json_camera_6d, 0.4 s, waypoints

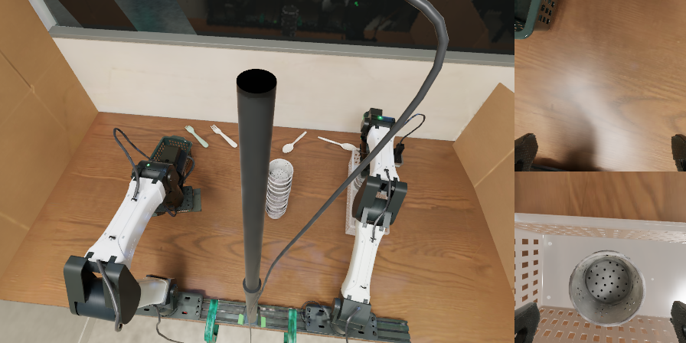R 406 -9 998, 32 52 79, -15 86 -50, 91. L -230 111 830, -5 42 90, 99 -10 10, 92. Camera 930, 2 -56 -83
{"right": {"position": [0.406, -0.009, 0.998], "rotation": [0.934, -0.043, -0.354, -0.148, 0.856, -0.496], "gripper": 0.091}, "left": {"position": [-0.230, 0.111, 0.830], "rotation": [-0.133, -0.900, 0.414, 0.990, -0.100, 0.101], "gripper": 0.092}}

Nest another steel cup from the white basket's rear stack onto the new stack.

{"right": {"position": [0.406, 0.019, 1.044], "rotation": [0.947, -0.099, -0.304, -0.097, 0.816, -0.569], "gripper": 0.092}, "left": {"position": [-0.230, 0.111, 0.830], "rotation": [-0.133, -0.901, 0.413, 0.990, -0.100, 0.101], "gripper": 0.092}}
